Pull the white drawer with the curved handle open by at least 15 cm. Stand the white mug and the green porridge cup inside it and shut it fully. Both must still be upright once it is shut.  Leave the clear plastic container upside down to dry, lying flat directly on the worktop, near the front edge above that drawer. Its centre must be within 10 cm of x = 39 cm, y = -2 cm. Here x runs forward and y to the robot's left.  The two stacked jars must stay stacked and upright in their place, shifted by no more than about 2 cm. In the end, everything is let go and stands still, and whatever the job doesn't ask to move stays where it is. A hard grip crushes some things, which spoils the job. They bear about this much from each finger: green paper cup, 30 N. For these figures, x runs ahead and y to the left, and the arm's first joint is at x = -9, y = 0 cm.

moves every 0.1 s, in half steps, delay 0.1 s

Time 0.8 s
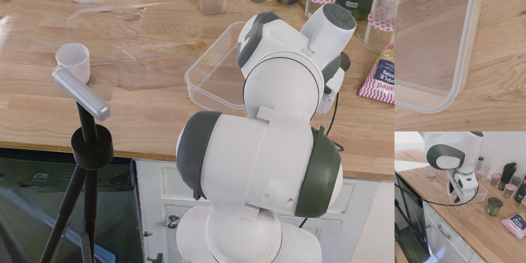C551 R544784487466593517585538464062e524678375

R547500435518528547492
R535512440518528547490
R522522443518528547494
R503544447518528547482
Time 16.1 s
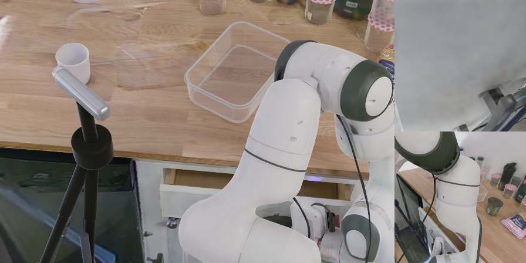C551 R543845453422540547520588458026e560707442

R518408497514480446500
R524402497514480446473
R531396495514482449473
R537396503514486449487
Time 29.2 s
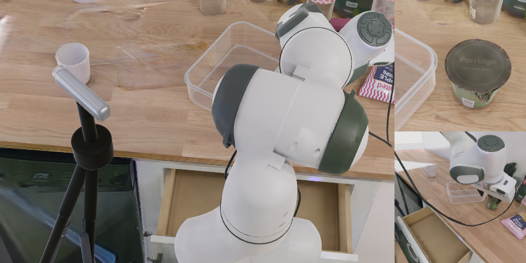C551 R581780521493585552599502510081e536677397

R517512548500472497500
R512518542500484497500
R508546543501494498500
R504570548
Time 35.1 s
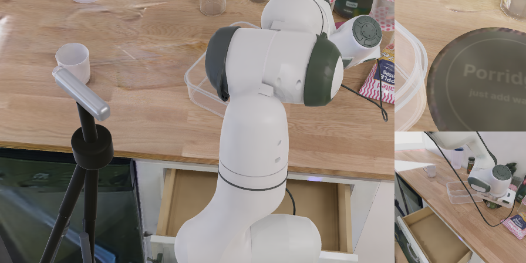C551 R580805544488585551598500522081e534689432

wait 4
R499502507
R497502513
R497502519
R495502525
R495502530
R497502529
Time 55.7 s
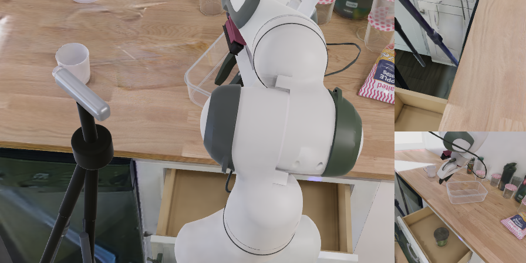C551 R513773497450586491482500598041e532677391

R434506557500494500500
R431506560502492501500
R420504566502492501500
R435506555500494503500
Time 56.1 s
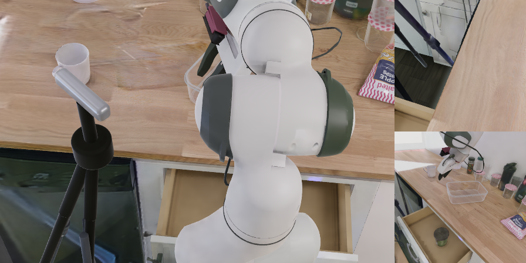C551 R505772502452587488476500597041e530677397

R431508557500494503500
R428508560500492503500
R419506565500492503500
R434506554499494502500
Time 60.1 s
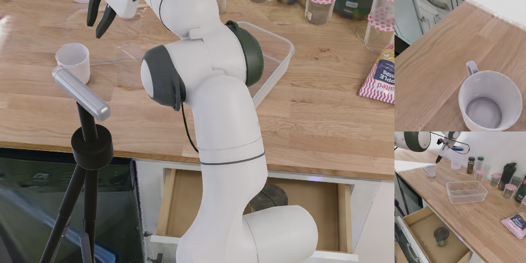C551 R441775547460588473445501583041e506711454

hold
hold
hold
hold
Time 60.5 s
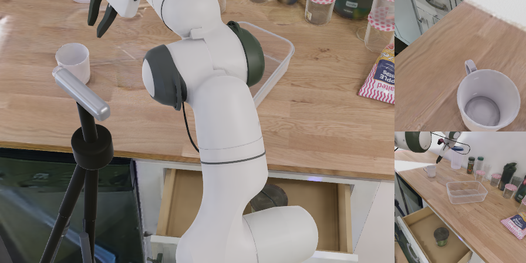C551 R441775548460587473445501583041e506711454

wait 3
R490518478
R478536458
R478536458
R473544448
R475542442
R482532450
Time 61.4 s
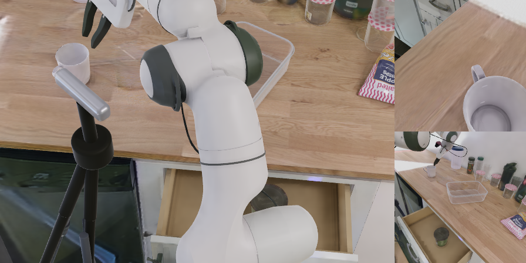C551 R436782542460587470444503583041e505709452

R485532453
R490532460506500502500
R493528468506500502500
R494528474506500502500
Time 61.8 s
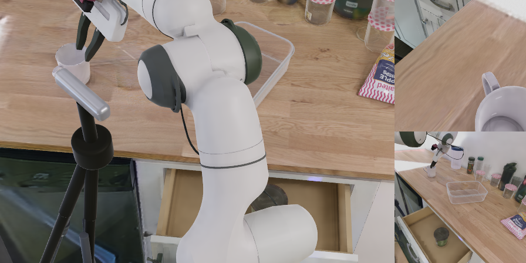C551 R433787537461587470444504583041e505706449

R496526481507500504500
R494524485507500504500
R495518488507500504500
R495514488507500504500
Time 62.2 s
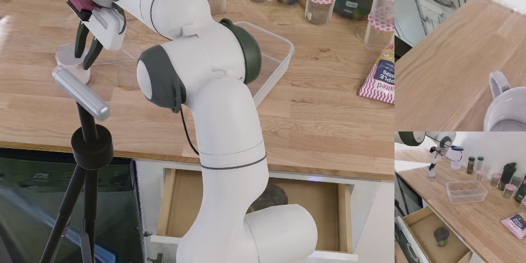C551 R432791535461587470445504583041e504705449

R495512490507500504500
R495514490506500505500
R495514490506500505500
R495510490506500505500
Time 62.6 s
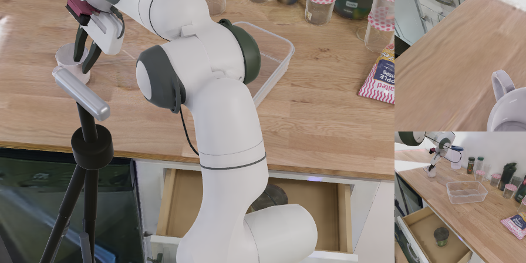C551 R432793534461587470445504583041e504705449

R495508493506500505500
R497504495506500505500
R498500496506500505500
R498500496506500505460
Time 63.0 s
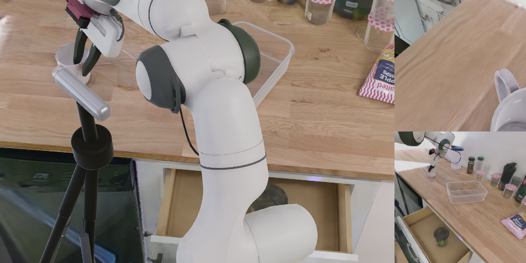C551 R431794534461587470444504583041e504705449

R498500496506500505460
R500498494505500504474
R502500491502500501490
R501500493500500500490
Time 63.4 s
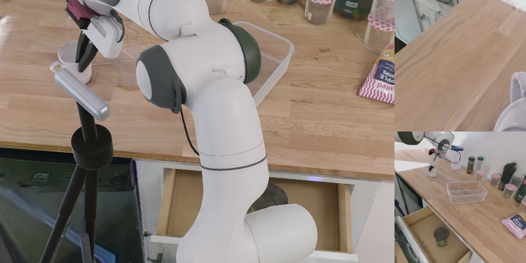C551 R431794534460587473444500583011e504704448

R501500496500500500490
hold
hold
hold
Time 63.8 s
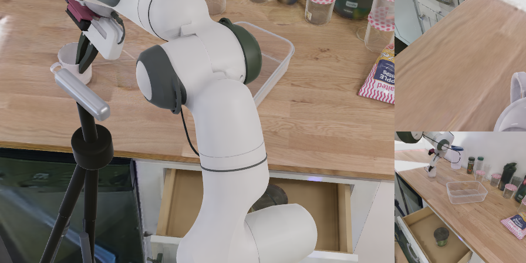C551 R431794533460587473444500583011e504703447

hold
R502460501
R504422498
R529388485
R553366469
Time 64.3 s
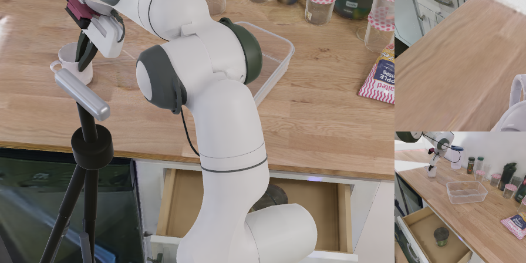C551 R431789533459587473444499583010e506701444

R584366453
R607380436497506497491
R613416428497508497491
R607448426496510499491
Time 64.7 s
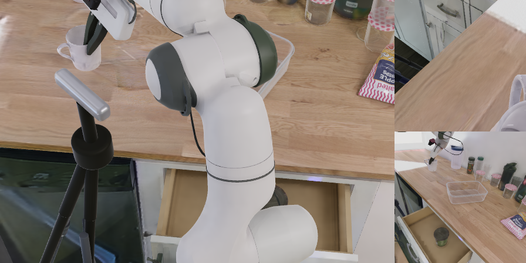C551 R441773529459588474445498583010e510693437

R597470425496510499491
R567484442496508499491
R564490446497508500491
R564490449499510502491
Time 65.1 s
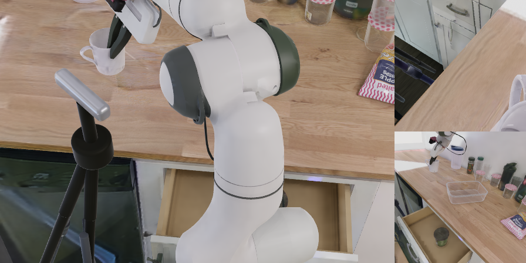C551 R455769520459588475449501586010e517685426

R575490448502510501491
R564488462504510501491
R566486459504510501491
R567486457506512502491
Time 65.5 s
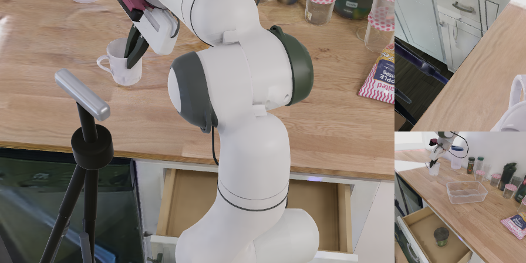C551 R466770512458587475454503588010e521681417

R573486454504512501491
R559486464504510501491
R562484464504512501491
R565484463506512500491
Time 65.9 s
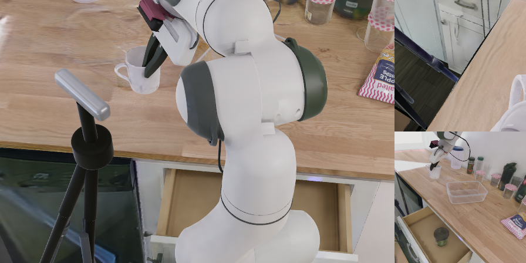C551 R477770505456587477458503591010e524678408

R573484460506512500491
R561484468506510500491
R565484466506510500491
R569484464506512500491
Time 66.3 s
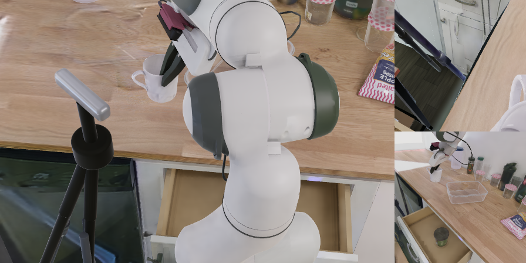C551 R487770499454587480464503593010e527677399

R578484461507512498491
R564484470507510498491
R568484469505510497491
R572484467507510495491
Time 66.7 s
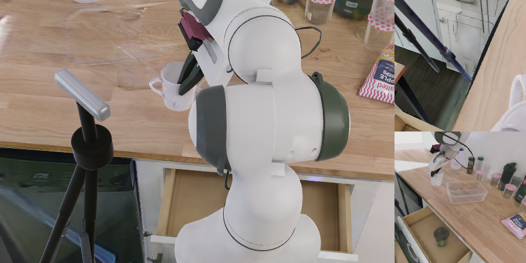C551 R496771492452586483469502595010e529676391

R582486462505510494491
R573486470505508494491
R575486467504506493491
R581488463504506493491
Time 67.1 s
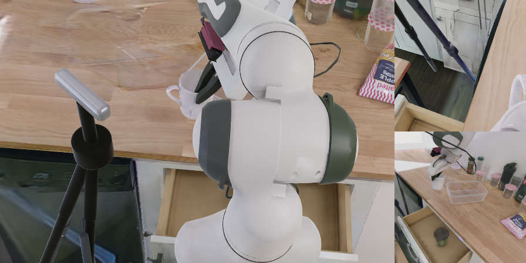C551 R505771487450586486474501597010e530677384

R589488460504508493491
R575486467502506494491
R578486464501506493491
R580488461501504493491
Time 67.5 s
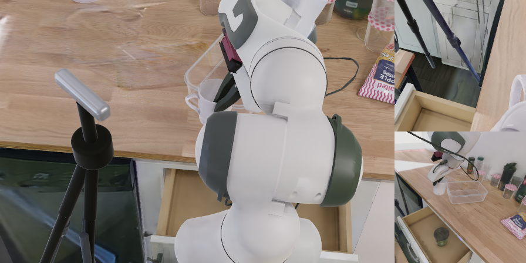C551 R516773481450586490479500598010e530677377

R590490456501504493491
R576488462501504493491
R579488462500504494491
R583490460498504493491
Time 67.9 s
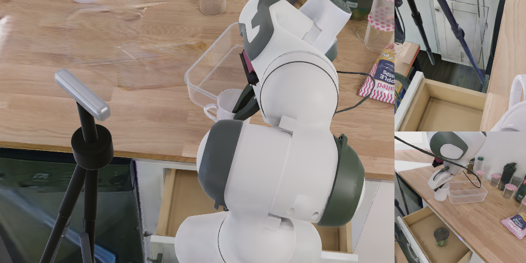C551 R526775475449586492482499598010e531678372

R593492455498504493491
R581490463498504493491
R583490463501504493491
R586492460499504492491
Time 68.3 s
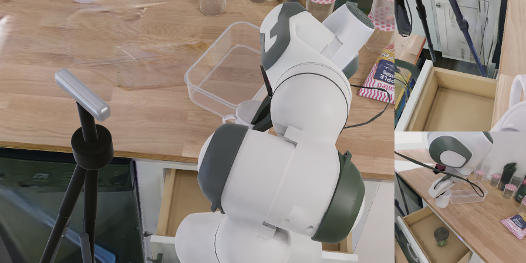C551 R535778469449586493485499599010e530679369

R596492455499504492491
R582488462498504493491
R585488462498504493491
R589490460498504493491
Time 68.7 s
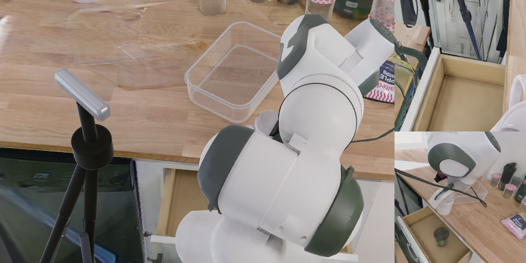C551 R545780463449586495488499599010e530680367

R596492455498504493491
R586490460498504493491
R581488463495504493491
R574486468495502493491
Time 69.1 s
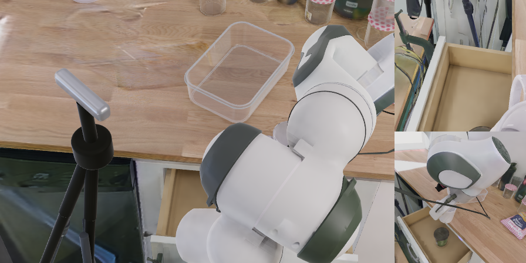C551 R555783458449586498491498600010e530680366

R570486473495502493491
R566486475495502493491
R562486479494502492491
R558484481494500492491
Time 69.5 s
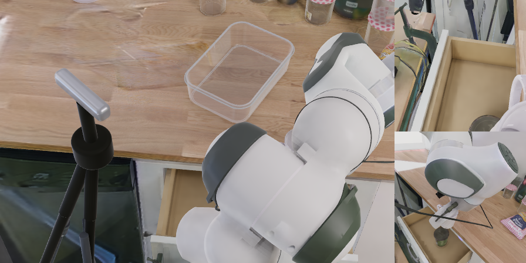C551 R559784455449586499493497600010e530680365

R555484484492500494491
R554484486492500494491
R554482486492500494491
R556482487492500491491
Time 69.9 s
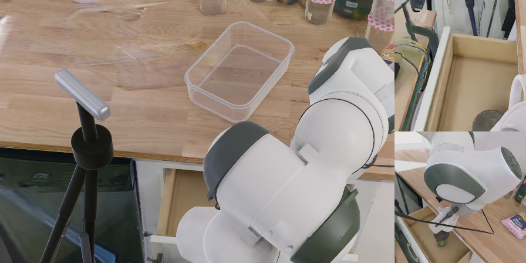C551 R562785453448586500494497600010e530680365

R554480488492500491491
R549478492494500492491
R546476495494500492491
R545476496494498492491
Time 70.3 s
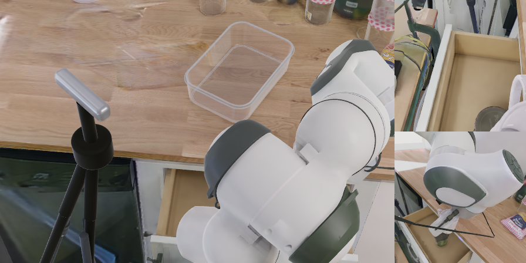C551 R563785452449586500494497600010e530680366

R544476498494498492491
R542476496494498492491
R538476498492500494491
R530480502494500495491
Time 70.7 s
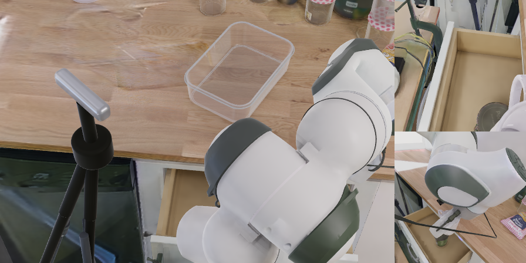C551 R566784451450587498494499600010e530680367

R517486504
R506494505
hold
R496502499
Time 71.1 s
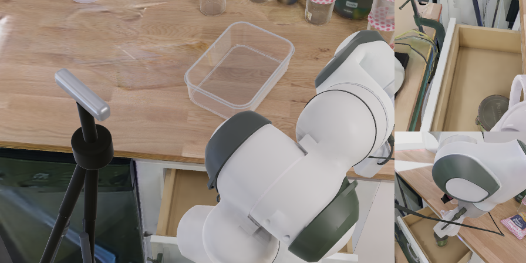C551 R569782451452587496493500600010e530679369

R496500499
R497500497
hold
R496498499
R496498499
R496498499
R496498499
R496498499
R496498499
R496500499
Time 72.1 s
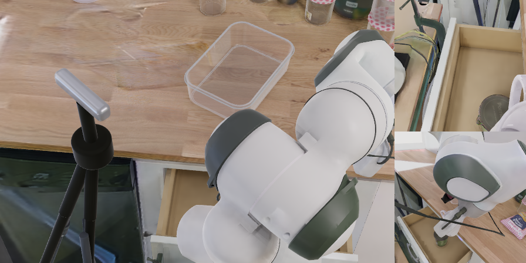C551 R569782451452587496493501600010e530679369

R496500499
hold
hold
hold
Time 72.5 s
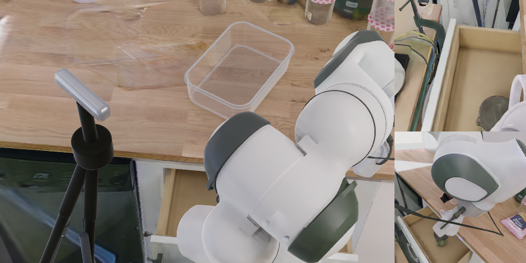C551 R568782451451587496494501600010e530679368

hold
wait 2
R503530490500506500491
R505556478500514500491
R508576472501520498491
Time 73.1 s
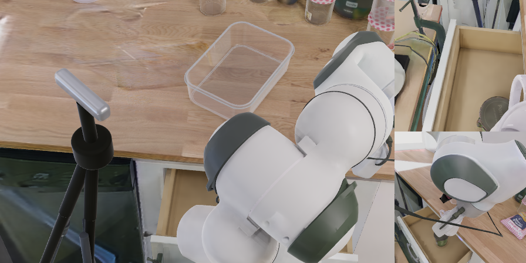C551 R568784450451587497495501600010e530679368

R510590467501524498491
R510596464501524498491
R511592465501524498491
R511596468501524498491
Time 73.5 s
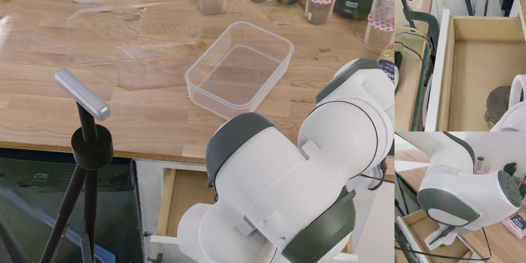C551 R568796445451587503507501600010e530679368

R513598472501524498491
R514588478501520498491
R512592486501518498491
R511596493503518500491
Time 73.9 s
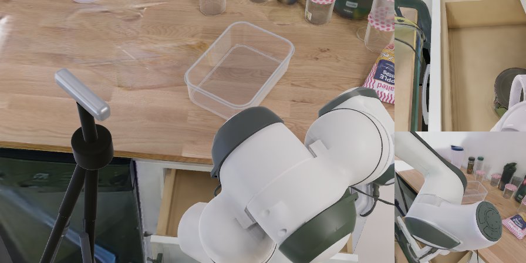C551 R568809440452587507518502598010e532679371

R513580498503514500491
R511588499501514498491
R513592503501514498491
R513580503501510498491
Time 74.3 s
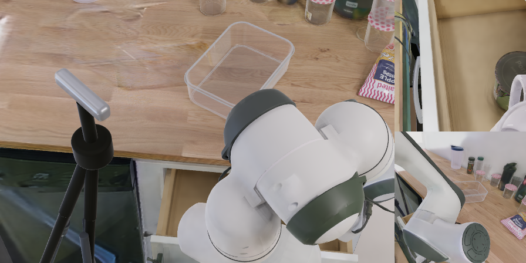C551 R568819440452587513527500596010e536678378

R514580499500508497491
R517574496498506496491
R517568496
R518556494
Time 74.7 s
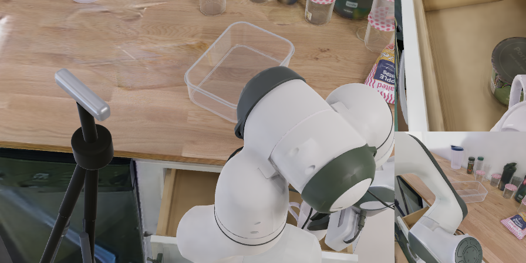C551 R567828441452586515531500595010e540678389

R521548494
R524542497
R525538498
R525536498
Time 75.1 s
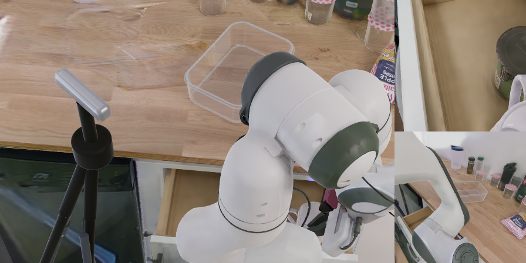C551 R567833441452586515532501595010e543678397

R524534497
R524532497
R524532497
R523530498
